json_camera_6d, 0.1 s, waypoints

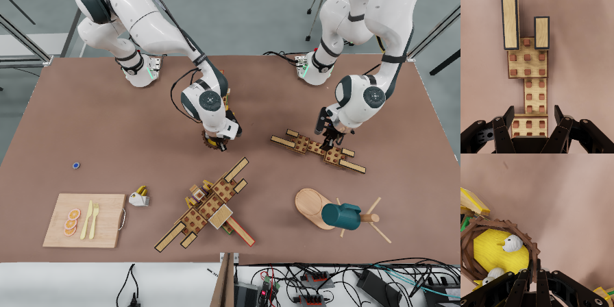R -52 -40 906, 3 35 94, 44 84 -32, 10. L 455 -58 914, 1 34 94, 38 -87 31, 73. Camera 939, -2 -34 -94
{"right": {"position": [-0.052, -0.040, 0.906], "rotation": [0.897, -0.421, 0.130, 0.440, 0.837, -0.324], "gripper": 0.010}, "left": {"position": [0.455, -0.058, 0.914], "rotation": [-0.926, -0.350, 0.139, 0.376, -0.872, 0.313], "gripper": 0.073}}

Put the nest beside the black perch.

{"right": {"position": [-0.051, -0.039, 0.909], "rotation": [0.897, -0.424, 0.123, 0.440, 0.837, -0.327], "gripper": 0.000}, "left": {"position": [0.455, -0.058, 0.914], "rotation": [-0.926, -0.350, 0.138, 0.376, -0.872, 0.312], "gripper": 0.073}}
